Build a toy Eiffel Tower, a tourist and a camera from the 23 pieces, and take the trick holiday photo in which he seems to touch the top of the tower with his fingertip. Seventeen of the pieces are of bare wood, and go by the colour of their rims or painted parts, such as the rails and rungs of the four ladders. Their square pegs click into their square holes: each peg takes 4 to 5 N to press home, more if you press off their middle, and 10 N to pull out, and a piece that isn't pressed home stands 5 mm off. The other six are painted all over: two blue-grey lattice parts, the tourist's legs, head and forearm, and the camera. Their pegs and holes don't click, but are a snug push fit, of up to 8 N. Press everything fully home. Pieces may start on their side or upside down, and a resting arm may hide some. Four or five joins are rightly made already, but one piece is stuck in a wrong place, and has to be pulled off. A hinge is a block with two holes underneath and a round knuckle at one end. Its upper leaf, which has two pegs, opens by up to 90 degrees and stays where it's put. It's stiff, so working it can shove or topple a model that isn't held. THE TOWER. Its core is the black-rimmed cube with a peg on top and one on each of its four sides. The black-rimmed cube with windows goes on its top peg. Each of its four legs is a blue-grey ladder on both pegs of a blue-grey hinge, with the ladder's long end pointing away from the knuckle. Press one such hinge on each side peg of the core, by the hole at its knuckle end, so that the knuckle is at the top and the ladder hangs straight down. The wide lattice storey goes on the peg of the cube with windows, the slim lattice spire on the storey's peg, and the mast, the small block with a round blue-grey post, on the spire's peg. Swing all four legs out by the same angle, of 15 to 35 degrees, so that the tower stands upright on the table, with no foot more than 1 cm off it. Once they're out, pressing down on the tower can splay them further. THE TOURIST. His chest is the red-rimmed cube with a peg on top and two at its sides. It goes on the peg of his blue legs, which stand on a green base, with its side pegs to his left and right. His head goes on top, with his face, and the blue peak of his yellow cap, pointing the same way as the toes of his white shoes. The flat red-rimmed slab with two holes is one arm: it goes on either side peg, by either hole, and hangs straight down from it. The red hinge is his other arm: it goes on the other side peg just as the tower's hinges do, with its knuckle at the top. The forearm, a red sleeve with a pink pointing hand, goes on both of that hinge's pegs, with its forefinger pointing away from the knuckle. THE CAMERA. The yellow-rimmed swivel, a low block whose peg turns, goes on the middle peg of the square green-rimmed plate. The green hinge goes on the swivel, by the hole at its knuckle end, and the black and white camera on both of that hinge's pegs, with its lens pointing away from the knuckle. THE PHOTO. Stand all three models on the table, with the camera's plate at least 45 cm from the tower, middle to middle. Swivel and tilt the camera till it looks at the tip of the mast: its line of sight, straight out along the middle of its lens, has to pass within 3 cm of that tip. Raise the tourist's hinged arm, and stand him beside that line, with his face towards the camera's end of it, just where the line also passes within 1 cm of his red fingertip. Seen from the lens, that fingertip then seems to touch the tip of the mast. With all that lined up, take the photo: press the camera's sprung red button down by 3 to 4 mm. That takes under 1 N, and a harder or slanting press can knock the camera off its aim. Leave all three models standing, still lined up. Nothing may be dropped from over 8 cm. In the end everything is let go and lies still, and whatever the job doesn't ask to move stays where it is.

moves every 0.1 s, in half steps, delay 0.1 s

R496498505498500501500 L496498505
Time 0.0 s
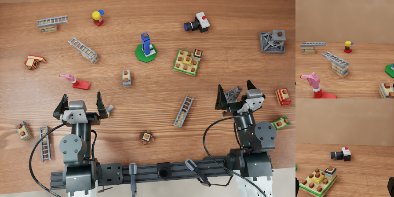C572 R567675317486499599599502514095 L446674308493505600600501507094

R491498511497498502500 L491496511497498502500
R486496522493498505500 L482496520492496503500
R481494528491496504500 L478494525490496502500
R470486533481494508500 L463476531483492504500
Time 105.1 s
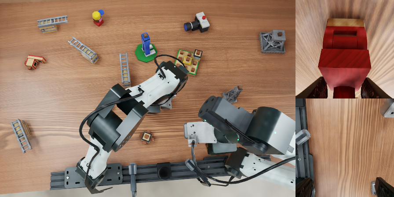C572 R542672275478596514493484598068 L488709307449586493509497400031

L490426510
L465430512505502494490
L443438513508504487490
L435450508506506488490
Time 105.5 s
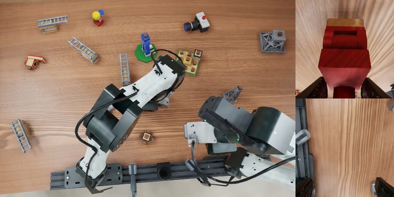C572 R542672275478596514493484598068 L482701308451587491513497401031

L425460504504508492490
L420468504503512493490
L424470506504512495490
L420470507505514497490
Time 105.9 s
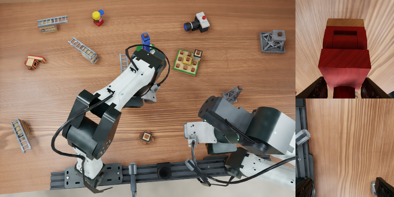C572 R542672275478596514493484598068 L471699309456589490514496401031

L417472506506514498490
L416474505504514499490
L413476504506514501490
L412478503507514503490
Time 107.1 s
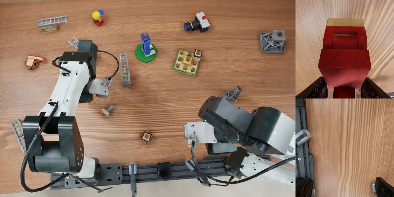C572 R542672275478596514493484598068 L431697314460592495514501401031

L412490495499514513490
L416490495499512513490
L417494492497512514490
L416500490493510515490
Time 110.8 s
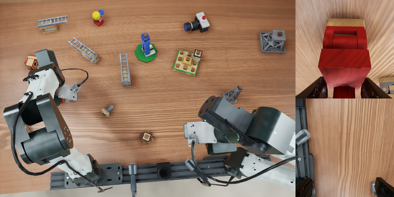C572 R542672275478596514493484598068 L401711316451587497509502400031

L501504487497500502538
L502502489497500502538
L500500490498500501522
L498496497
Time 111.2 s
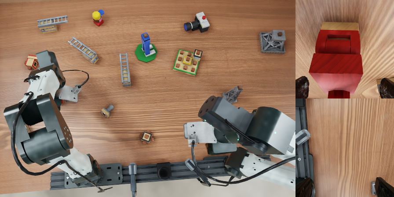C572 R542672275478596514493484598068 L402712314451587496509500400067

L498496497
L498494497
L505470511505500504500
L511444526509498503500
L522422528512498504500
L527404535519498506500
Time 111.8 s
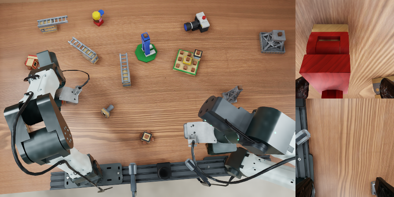C572 R542672275478596514493484598068 L404709314453588493509497400067

L550416526525492497500
L567434519529484489500
L576464511532474483500
L576482508534468479500
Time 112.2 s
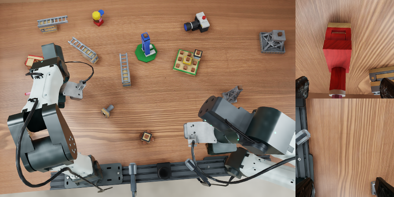C572 R542672275478596514493484598068 L412701314455589496512502401067

L579492501532464476500
L585498490528462471500
L589500487527460469500
L590498486526460467500
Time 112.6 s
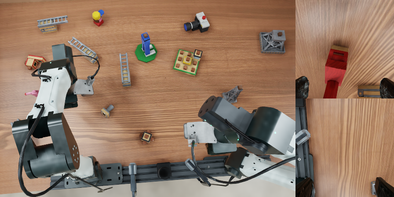C572 R542672275478596514493484598068 L423702314465594501529511405067

L591496483523458467500
L590496479520458466500
L589496477519456465500
L587496474517456464500
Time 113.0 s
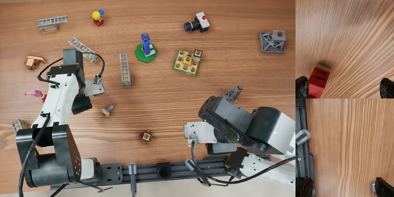C572 R542672275478596514493484598068 L436703311478598504547514413067

L586494470511456463495
L583494469509458464495
L564492480508466473500
L557492480505470475500
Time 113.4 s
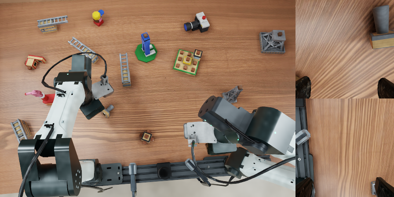C572 R542672275478596514493484598068 L446704306491600505563509423063

L551492479503472476500
L552492476501474477500
L539490483503480483500
L531498488503484486500
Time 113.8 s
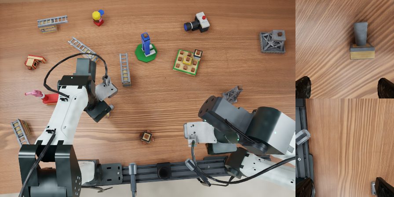C572 R542672275478596514493484598068 L452704304499600504572503431063

L525504490502488489500
L524506493503490491500
L524506496505492489500
L519502496504494492500
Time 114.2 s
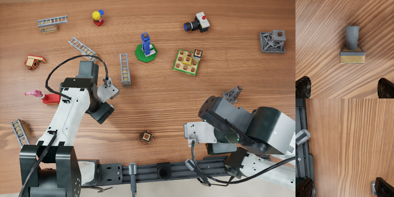C572 R542672275478596514493484598068 L454706302501600503575501434063

L516502499504496492500
L516504501505498494500
L514506500504498495500
L513502498
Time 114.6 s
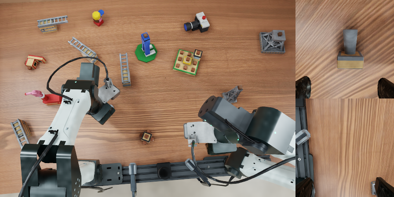C572 R542672275478596514493484598068 L454708302502600504576501435063

L512498499
L512498499
L512498499
L512498499
L512496499
L512496499
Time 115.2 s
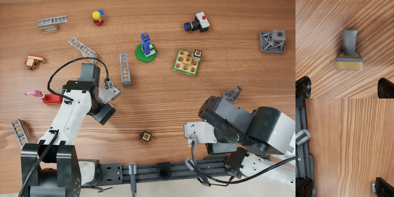C572 R542672275478596514493484598068 L455708302502600504576501435063

L509496499
L507496500
L507496500
L507496500
L507496500
L507496500
L507496500
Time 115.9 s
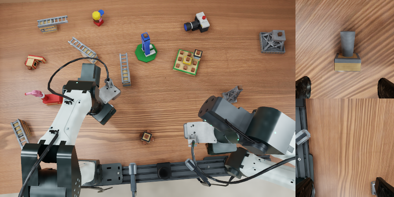C572 R542672275478596514493484598068 L455708302503600504576500436063

L504496499
hold
L501496502
L501496502
L501496502
L501496502
L499496503
L499496503
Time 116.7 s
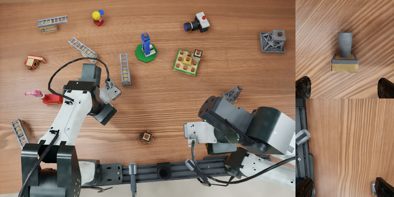C572 R542672275478596514493484598068 L456708302504600504577500436063

hold
hold
L500512500
L503528501500500500500
L501538497
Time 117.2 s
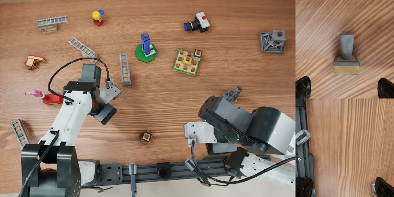C572 R542672275478596514493484598068 L456710303504600507577501436063

L499540496494498502500
L498534494492498503500
L498528494494498502500
L498526497
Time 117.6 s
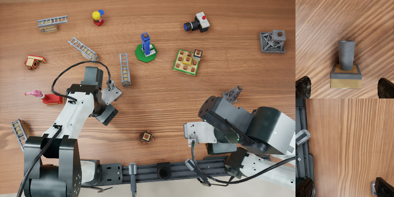C572 R542672275478596514493484598068 L456714303504600506577501436063

L497526495495500503500
L498526494495500503500
L498520494495500503500
L495520493495500503500
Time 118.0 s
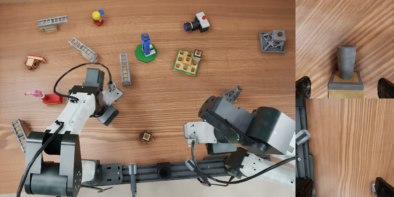C572 R542672275478596514493484598068 L457717303504600507577501436063

L495520496495498503500
L495518496495498503500
L495514496
L495510496
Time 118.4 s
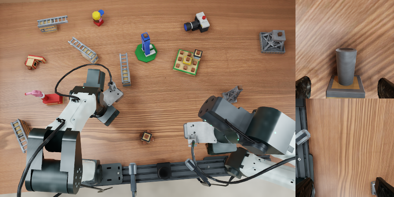C572 R542672275478596514493484598068 L457719303504600507577501436063

L495510496
L495508496
L495508496
L495508496
L495508496
L495508496
L496506498
L496504498
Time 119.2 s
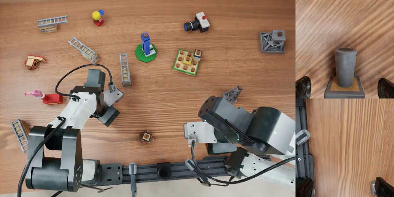C572 R542672275478596514493484598068 L457719303504600505577500436063

hold
hold
hold
L497500499500500500460
L497500499500500500460
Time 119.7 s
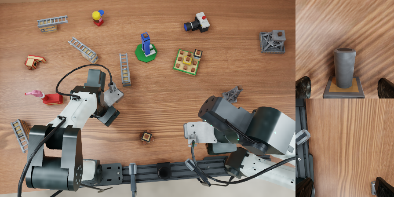C572 R542672275478596514493484598068 L457720303504600505577500436042

L497500499500500500475
L497500499500502500486
L497500499498502501486
L498500501498502501486
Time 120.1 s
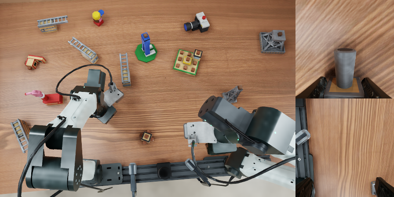C572 R542672275478596514493484598068 L457720303504600505577500436031

L498500501
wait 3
L498476508503500501490
L499452516507500500490
L503426522513500498490
L506404530520502498490
R490488510499506506500 L515404519530504494490
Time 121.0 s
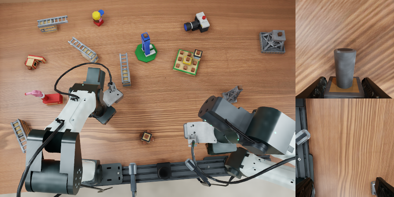C572 R542672275478596514493484598068 L457712301504600502577499436031

R476476519495510511500 L525414507538508491490
R465466527493514517500 L527414503544508489490
R459462526489516522500 L529416497544510489490
R451454524482518527500 L529420492542510488490
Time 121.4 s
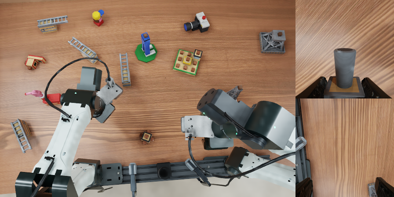C572 R537668279473595515499484599068 L459698303506596525575512435031

R442448525477520533500 L531422493542510488490
R436440527475520537492 L533420494544510486490
R433438527471520539492 L532418497543510485490
R429436527470520540492 L532414500545510484490
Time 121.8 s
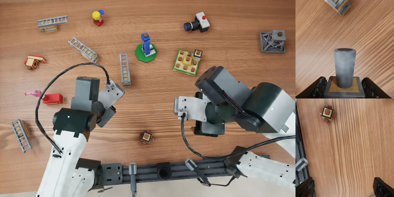C572 R528659286460591510512494599060 L463684303512587548572526436031

R427434528470520540495 L532408500546512483490
R427430528468520542493 L533404499546512483490
R428428530468520542495 L533400499546512483490
R427426531466518543494 L535398498546514483490
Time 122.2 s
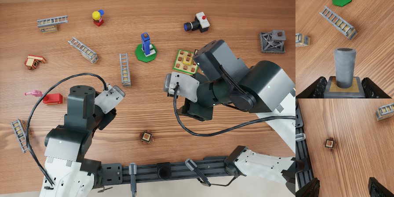C572 R516648293443582506522508597052 L467671303520571568570538440031

R427426531465516544500 L532394497548514481490
R427424531464514542494 L531392493547514480490
R427422531462512543495 L531396488547514480490
R430426529464510539493 L531408488541514482490
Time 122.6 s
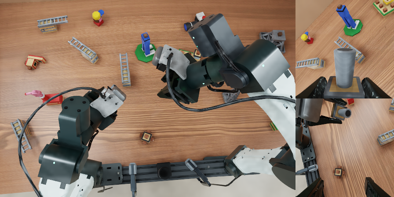C572 R504636300427569502526525593044 L470657304529551581570547446031

R441436524465508534500 L525426487533512484490
R452448519471506528500 L521446488525510487490
R461474503476502519500 L516454489521510488490
R467496491481500511500 L515464490518508490490
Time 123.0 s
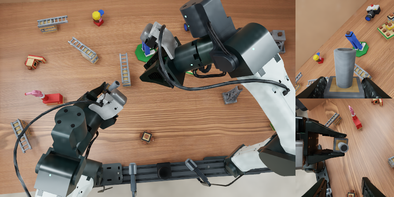C572 R494627305418557498525539589039 L473648303534536587570552451031

R473508485483498504500 L513472491513508491490
R475520481484496501500 L510476490512506492490
R477526484484496499500 L510482490510506493490
R479528488486498497500 L510482490510506493490
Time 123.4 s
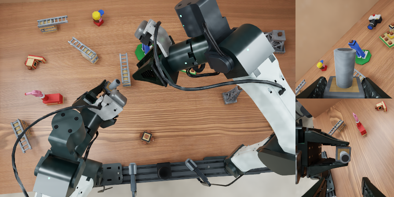C572 R491627303416554496524542588039 L474644303536530588570553453031

R480526489489498498500 L510484490509506492490
R483528493491498497500 L509484492509506492490
R489524495491498497500 L505490494505504494490
R493522497492500496500 L503496498502502496490
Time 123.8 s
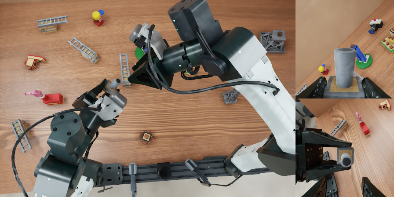C572 R489628302416554495522543587039 L474643303538527589571554454031

R496520498492500496500 L503496498
R494522499492500496500 L503496498
R496520501493500497500 L503496498
R496520501493500497500 L503496498
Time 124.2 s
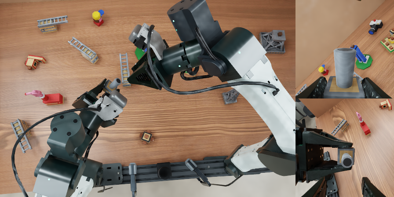C572 R488628302416554495522544587039 L474643303538527589571554454031

R496522498492500496500 L503496498
R498520497492500496500 L503496498
R498520497492500496500 L503496498
R497520499493500497500 L502498496
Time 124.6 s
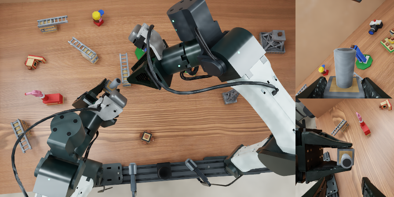C572 R488628302416554495523544587039 L475643303538527589571553454031

R497520499493498497500
R498520497493498497500
R498518497495498496500
R498518497493498497500
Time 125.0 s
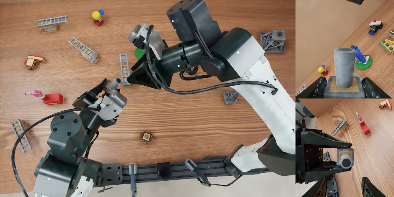C572 R488628302416554495523544587039 L475643303538527589571553454031

R499516498493498497500 L501498497
R498516497493500497500 L502496499
R498516497493498497500 L502498499
R498518497495498496500
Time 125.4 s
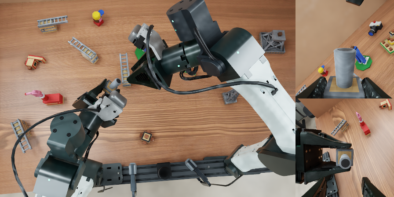C572 R488628302416554495523544587039 L475643303538526589571553454031

R498516497495498496500
R498516497493498497500
R498516497493500497500
R499516498493500497500
R494520495492496496500
R487520492491494497500
R479528495492496496500
R475534495495498496500
R472534495
R475542495493502493500
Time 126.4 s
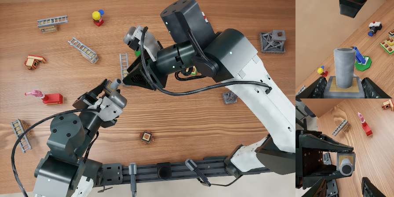C572 R484630302416553493521544587039 L475643303539526588571553453031

R483534500493502493500
R484534501493502493500
R482534503494502495500
R483536500494502495500
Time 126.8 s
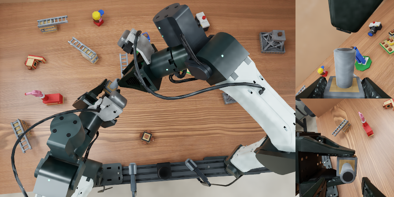C572 R482632301416553493521544588039 L475643303539526588571553453031

R484538499493502493500
R486536500493502493500
R486534500493502493500
R488532501494502495500
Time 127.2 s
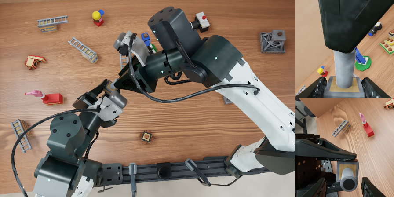C572 R479633301416553493521544587039 L475643303539526588571553453031

R491528501494502495500
R496526501494502495500
R496524501494500495500
R496524501494500495500
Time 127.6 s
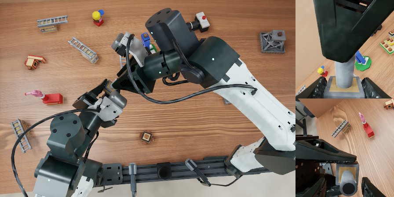C572 R479634301416554493521544587039 L475643303539526588571553453031

R496524501494500495500
R497522499495500496500
R497522499495500496500
R497522499495500496500
R499522498494500495500
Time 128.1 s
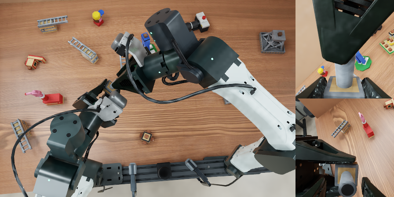C572 R478634301416554493521544587039 L475643303539526588571553453031

R499522498494500495500
R499522498494500495500
R499522498494500495500
R499522498494500495500
R499520498494500495500
R499516498
R499510498
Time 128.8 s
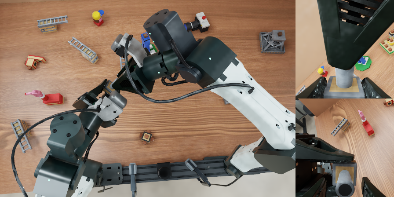C572 R478636301417555493522545586039 L475643303539526588571553453031

R501506497
R502504499
hold
hold
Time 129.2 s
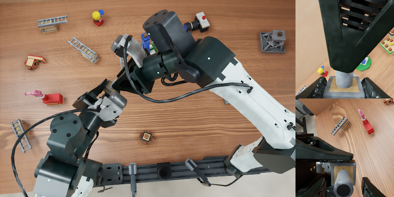C572 R478636301417555492522546586039 L475643303539526588571553453031

R499502498500500500468
R500502500500500500468
R500502500500500500487
R500502500500500500490
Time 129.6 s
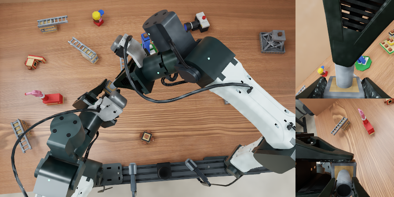C572 R478636301417555492522546586018 L475643303539526588571553453031

R500502500500500500490
R500502500500500500490
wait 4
L500500500500500500538
L500498500500500500538
L500498500500500500523
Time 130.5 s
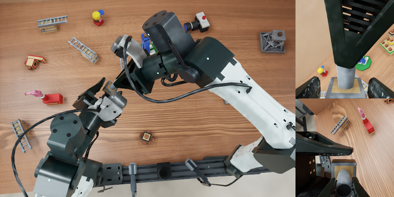C572 R478638301417556492523546586018 L475643303538526588571553453067

R500492500
R500494500
R500494500
R500494500 L494494492
R500494500 L490492485501498502500
R500494500 L484484467
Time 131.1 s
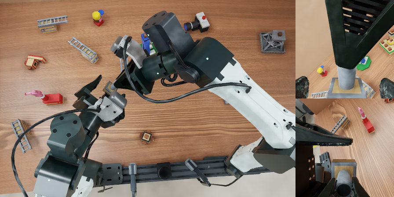C572 R478638301417556492523546586018 L474644302538527588571552453067

R500494500 L478474454
R500494500 L479464452507500500500
R500494500 L483462454510502500500
R515498504502506499490 L496474469506506501500
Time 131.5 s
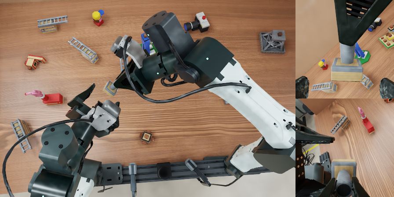C572 R478638301417556492523546586018 L470641295536527589573551455067

R528502509502512496490 L503484483504506502500
R551510514504520492490 L508490490504508502500
R572510516506524491490 L504492492
R587512520508530487490 L509496496503506501500
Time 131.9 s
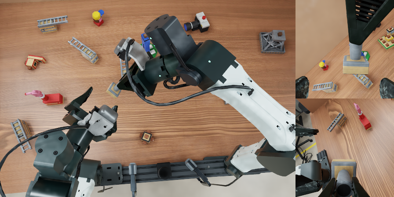C572 R483640301419559496529545585018 L470641294538527589572551454067

R593516526507534485490 L515500497503506501500
R584520522504530485490 L516502501
R585526524503530483490 L520514508498504497500
R588530525502530482490 L523528516494502495500
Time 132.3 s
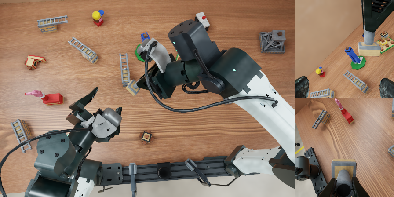C572 R496643304424564509544540581018 L475639293544524586569552450067

R588528525505530482490 L527534518493502493500
R589526523505530482490 L540542523490506492500
R592526521504530481490 L549550529489508491500
R590528521504530481490 L554558533484510491500
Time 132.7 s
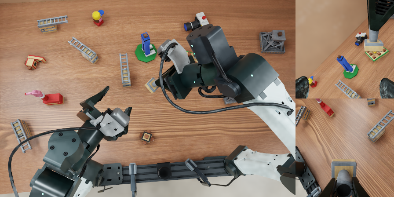C572 R509647307433571520559535573018 L483642295554521582567549444067

R590528521504528481490 L559562529483512493500
R591530519502528479490 L565560528484514491500
R593530518502526479490 L568560524484516491500
R593530518502526479490 L568564521483518493500
